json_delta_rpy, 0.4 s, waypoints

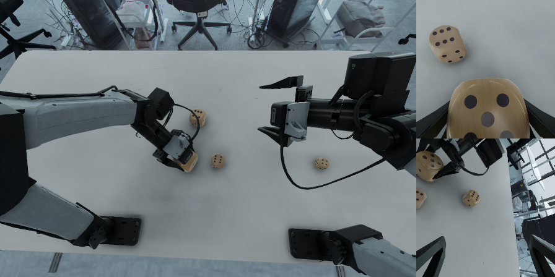R 295 -111 205, 37 80 -48, 72 9 69, 97. L 211 93 35, -34 -59 -73, -87 50 1, 61. Camera 64 1 551, 40 5 -92, 6 -100 -3

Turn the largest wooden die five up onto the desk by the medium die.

{"right": {"position": {"x": -0.5, "y": 0.2, "z": -0.4}, "rotation": {"roll": 0.0, "pitch": 0.1, "yaw": 0.2}, "grip": 1.00}, "left": {"position": {"x": 0.5, "y": -0.1, "z": 1.2}, "rotation": {"roll": 0.3, "pitch": -0.1, "yaw": -0.2}, "grip": 0.85}}
